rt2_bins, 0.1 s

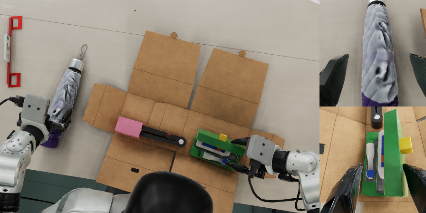R 207 -110 66, -5 78 -62, 100 1 -7, 50. L 176 326 63, 76 3 -65, 4 -100 0, 74. Camera 77 26 922, 21 7 -98, 33 -95 0

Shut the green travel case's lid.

0 121 128 124 128 136 128 99 128 128 128 128 128 128 23
